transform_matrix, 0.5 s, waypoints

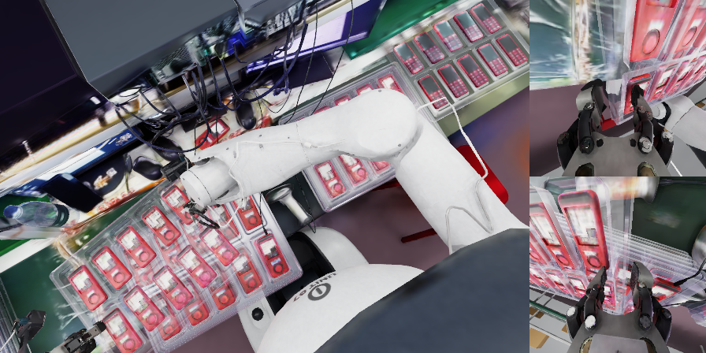R 384 125 39, 3 28 -96, 19 -95 -26, 43. L 241 514 40, 9 -42 -90, 18 -88 43, 46. Camera 235 25 849, 16 -10 -98, -51 -86 0
right matrix: 0.982 0.187 0.031 0.384 0.172 -0.946 0.275 0.125 0.080 -0.265 -0.961 0.039; gripper: 0.043
left matrix: 0.979 0.183 0.086 0.241 0.202 -0.883 -0.424 0.514 -0.002 0.433 -0.902 0.040; gripper: 0.046

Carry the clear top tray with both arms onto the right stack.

right matrix: 0.982 0.187 0.027 0.384 0.173 -0.947 0.271 0.123 0.076 -0.262 -0.962 0.038; gripper: 0.000
left matrix: 0.980 0.180 0.084 0.241 0.199 -0.884 -0.423 0.514 -0.002 0.432 -0.902 0.040; gripper: 0.000
